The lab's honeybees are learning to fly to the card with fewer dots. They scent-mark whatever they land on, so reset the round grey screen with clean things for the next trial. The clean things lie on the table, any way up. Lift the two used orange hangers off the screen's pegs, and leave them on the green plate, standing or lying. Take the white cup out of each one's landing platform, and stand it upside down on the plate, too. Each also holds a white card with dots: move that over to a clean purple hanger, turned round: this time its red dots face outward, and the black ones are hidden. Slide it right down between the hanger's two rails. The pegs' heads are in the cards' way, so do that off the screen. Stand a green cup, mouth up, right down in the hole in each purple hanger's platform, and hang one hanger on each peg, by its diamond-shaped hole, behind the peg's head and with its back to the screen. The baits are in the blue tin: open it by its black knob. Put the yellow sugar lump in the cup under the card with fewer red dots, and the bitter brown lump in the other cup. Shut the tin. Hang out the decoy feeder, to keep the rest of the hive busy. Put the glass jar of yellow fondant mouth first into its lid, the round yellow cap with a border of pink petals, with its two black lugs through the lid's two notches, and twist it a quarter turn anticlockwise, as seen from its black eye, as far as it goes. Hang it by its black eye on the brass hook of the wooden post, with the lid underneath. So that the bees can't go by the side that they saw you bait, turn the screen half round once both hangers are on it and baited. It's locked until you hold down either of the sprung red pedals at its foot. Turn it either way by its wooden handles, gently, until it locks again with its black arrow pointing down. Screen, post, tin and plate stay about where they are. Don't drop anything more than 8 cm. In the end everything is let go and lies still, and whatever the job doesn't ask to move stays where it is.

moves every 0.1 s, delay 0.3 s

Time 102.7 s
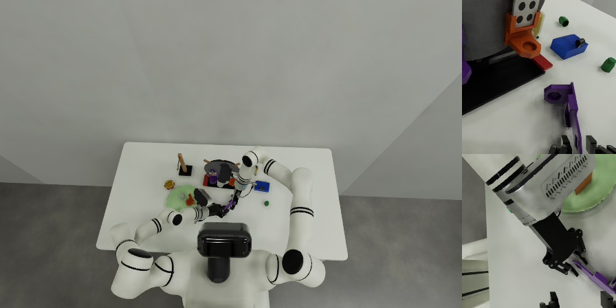C560 R502798352477595478515525596055e559707337 L494828355565569532562476425023e405745298

L498500501500500500487
hold
hold
hold
R500501499501500499500
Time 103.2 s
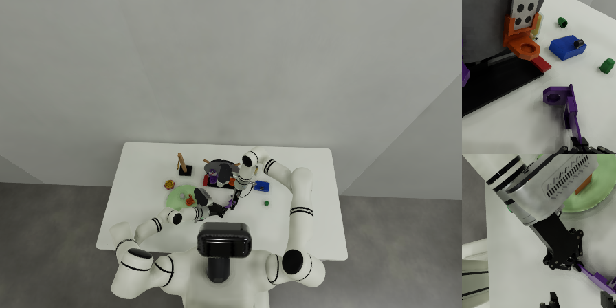C560 R502798352477595478515525596055e559707337 L494828355565569532562476425003e405745299

R500501498
L500497500
L500493500
L501485500
L500479500
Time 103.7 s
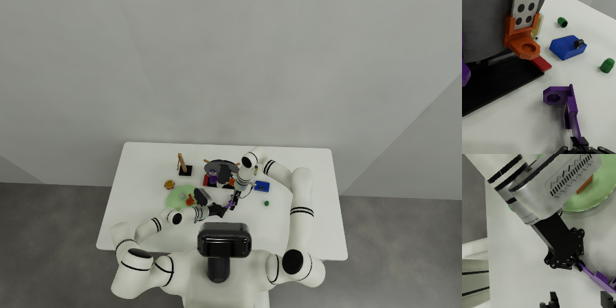C560 R502798352477595479515525596055e560706337 L494828355565569532562476425003e404745299

L499481501510508508497
L499487501519516515497
L500487501526522520497
L501485500529525521497
L501483500530527522497
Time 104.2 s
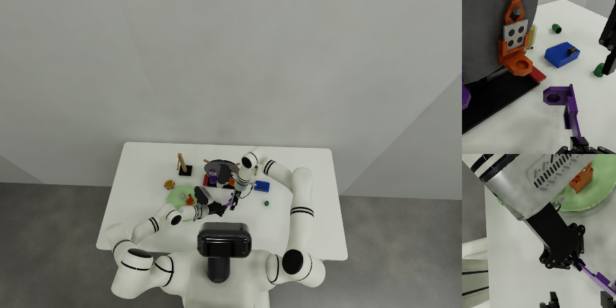C560 R502798352478595479515525596055e560706337 L493820355562571534554493416003e402744298

L500485499529528522497
L499485500529529522497
L499484501528530522497
L499483501527531522497
L499483501527532522497
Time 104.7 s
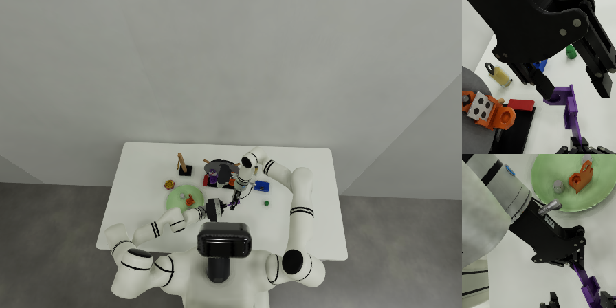C560 R502798352478595479515525596055e560706337 L493813355553572545501552415003e401742299

L499483501526533523497
L499484501525533523497
L500485502521529519497
L499488501516524515497
L501491501511516510497
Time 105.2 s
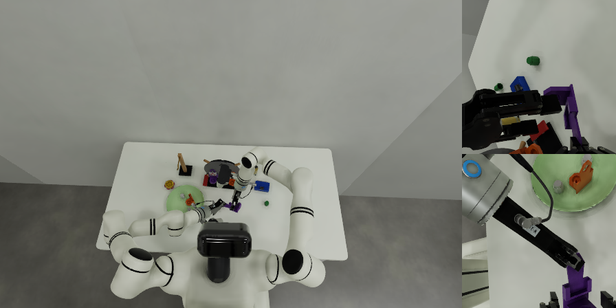C560 R502798352478595479515524596055e560706337 L492805355552570548437570466003e399733308

L501493501507510506497
L501496500504505503497
L501498500e499502498
L502499499
L502499499
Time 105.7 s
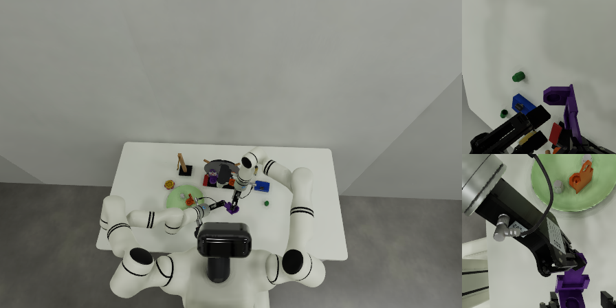C560 R502798352478595479515524596055e560706337 L492802355553570547421562497003e399724316

L502499499
hold
hold
hold
hold
hold
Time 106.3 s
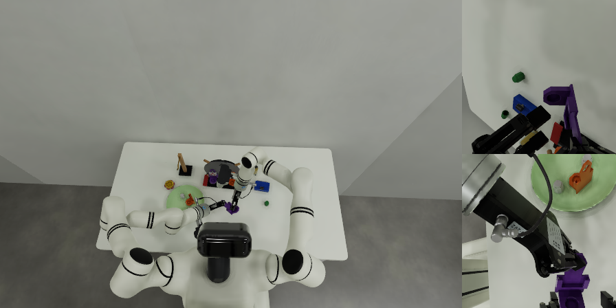C560 R502798352478595479515524596055e559707337 L492802355553570547421561497003e399724316

R498508499
R496516498
R495521495
R494521494499500499500
R495516495
R496510496
R498505498
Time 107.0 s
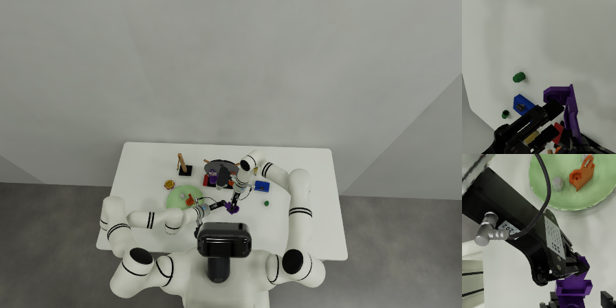C560 R500805351478595480516524596055e558710336 L492801355553570547421562497003e399724316

R500502498
hold
hold
hold
hold
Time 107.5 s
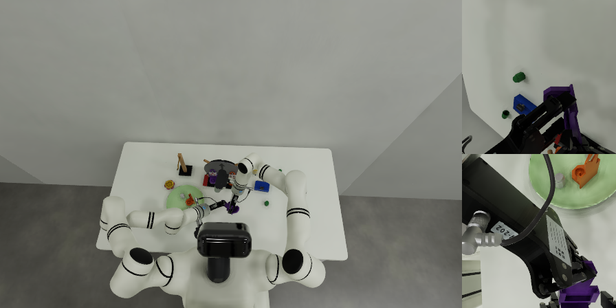C560 R499807350479595479515524596055e556712336 L492801355553570547421562497003e399724316

R500501500500500500460
R500501500500500500460
R500501500500500500460
R500500500500500500460
R500500500500500500460
hold
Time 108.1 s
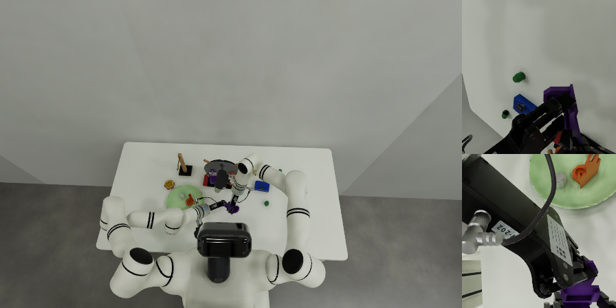C560 R499807350479595479516524596045e556712336 L492801355553570547421561497003e399724316

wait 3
L500500500500500500540
L500500500500500500540
L499498499500500500531
L498497498500500500512
L489489493
L482481488e479491486
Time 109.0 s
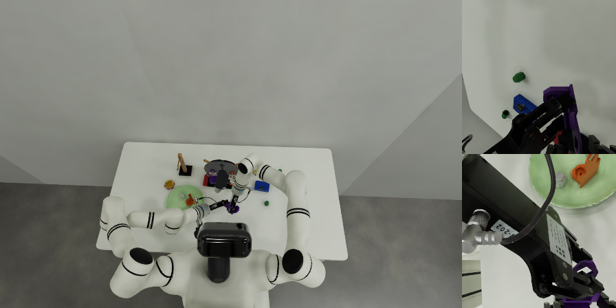C560 R499807350479595479516524596045e556712336 L492801355554570547421562498040e397724314

R510500494 L478484492496489494500e476508468
R521500488 L476492497492477487500
R540501483 L474496503489469482500
R548500480 L476494507488465479500
R554500478 L483496517487464479500
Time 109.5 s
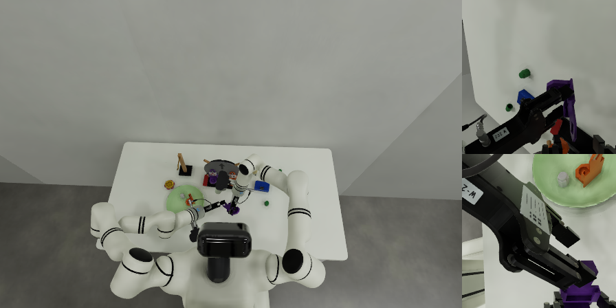C560 R502808347478595478515525596045e562711335 L485794351552568552429568483042e392727305

R553499478 L493498522487464479500
R546500482 L503499525488465479500
R538500486 L510501524487465478500
R525500490 L515503523487465478500
R518500493 L517503522487465479500
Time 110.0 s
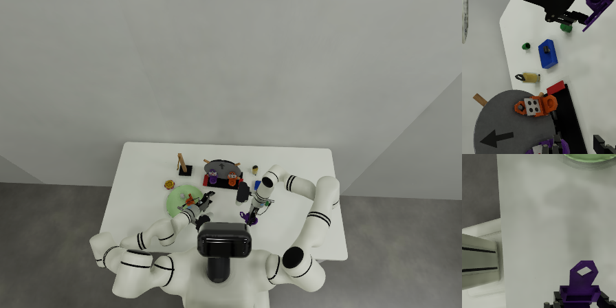C560 R525807335478595478515525596045e582708328 L478792361539564566485575436042e399744288

R509500497 L520504519486465479500e564517513
R504500500 L522504518486465479500e553503531
L524504518487467480500
L524503517488467481500
L525504516487468482500e528470556
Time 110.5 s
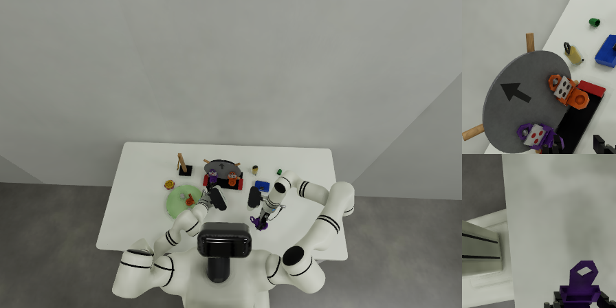C560 R532808331478595479516525596045e590706323 L485795372519571568557549434042e426755292

L525504515487469482500
L519503512489474485500
L517504507491479488500
L513503505494485492500
L510501503496491495500
